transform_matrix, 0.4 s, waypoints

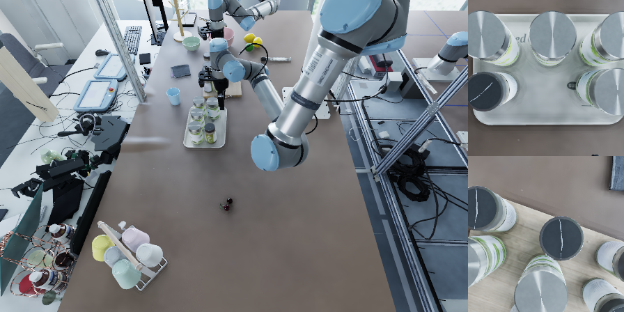R 517 -222 172, 0 0 -100, 41 -91 0, 86. L 467 208 180, 0 0 -100, 2 -100 0, 73. Camera 363 1110 1018, 3 -57 -82, -100 -4 -1
right matrix: 0.913 0.408 0.003 0.517 0.408 -0.913 -0.003 -0.222 0.001 0.003 -1.000 0.172; gripper: 0.086
left matrix: 1.000 0.017 0.000 0.467 0.017 -1.000 0.005 0.208 0.000 -0.005 -1.000 0.180; gripper: 0.073

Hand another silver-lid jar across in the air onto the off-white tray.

right matrix: 0.902 0.432 0.002 0.518 0.432 -0.902 -0.003 -0.201 0.000 0.004 -1.000 0.175
left matrix: 1.000 0.017 0.000 0.467 0.017 -1.000 0.005 0.209 0.000 -0.005 -1.000 0.180; gripper: 0.074
